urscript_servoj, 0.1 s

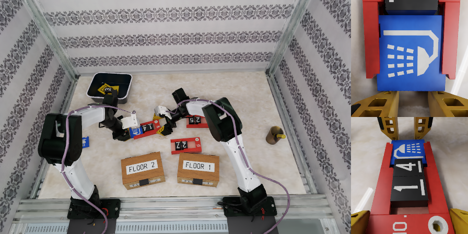R joints 29 142 98 -20 -62 -60, 376 71 16, -24 87 -43, 96 27 0, 70. L joints -8 105 62 -38 18 65, 334 209 13, 10 -32 -94, -96 -28 -1, 25. Camera -167 -41 893, 56 2 -83, -1 -100 -3
servoj([0.5087, 2.4702, 1.7026, -0.3519, -1.0773, -1.0544]) # right
rq_move(63) # right
servoj([-0.1456, 1.8406, 1.0795, -0.6571, 0.3206, 1.1326]) # left
rq_move(187) # left

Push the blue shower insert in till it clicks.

servoj([0.5183, 2.4653, 1.6944, -0.3387, -1.0697, -1.0405]) # right
rq_move(94) # right
servoj([-0.1741, 1.8647, 1.1037, -0.6394, 0.3580, 1.0958]) # left
rq_move(189) # left
